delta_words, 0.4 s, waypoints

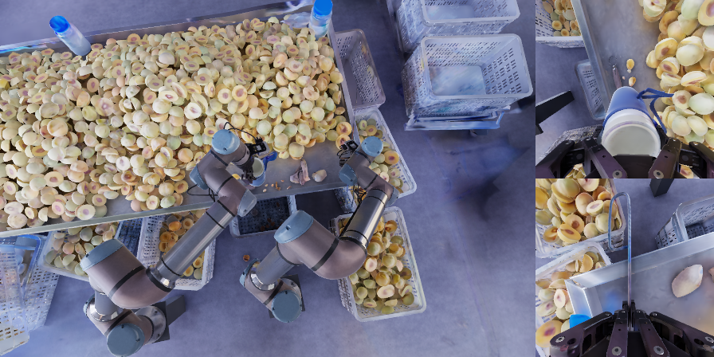R 383 1296 335, -1 100 -2, -99 0 16, 6. L -55 1098 288, 26 97 -2, 9 0 100, 83. Camera 1354, 0 98 22, 100 0 0

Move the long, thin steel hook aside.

R down 3 tipaway 0 open 20 L left 3 up 3 near 4 cw 1 close 40
